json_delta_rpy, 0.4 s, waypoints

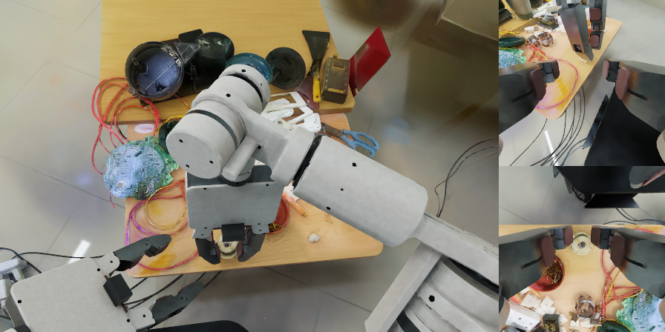R 386 -138 37, -24 0 -97, 4 100 -1, 41. L 365 -35 78, 39 -68 -62, -87 -50 0, 102. Base. Camera 234 -71 813, 42 -16 -90, -12 -99 12

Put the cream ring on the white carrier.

{"right": {"position": {"x": 0.8, "y": -0.3, "z": 0.4}, "rotation": {"roll": 0.1, "pitch": 0.0, "yaw": -0.2}, "grip": 0.56}, "left": {"position": {"x": -0.1, "y": 0.1, "z": -0.2}, "rotation": {"roll": 0.1, "pitch": 0.1, "yaw": 0.0}, "grip": 0.99}}
